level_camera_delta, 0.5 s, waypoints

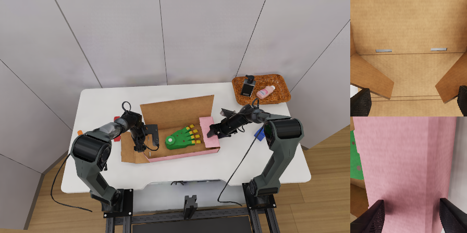R 168 974 427, -56 82 -9, 82 57 11, 57. L -188 967 399, 0 100 -2, 15 -2 -99, 91. Camera 1051, -2 88 48, 100 2 0

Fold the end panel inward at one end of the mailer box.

R495510501508500452496 L499502498500501500500
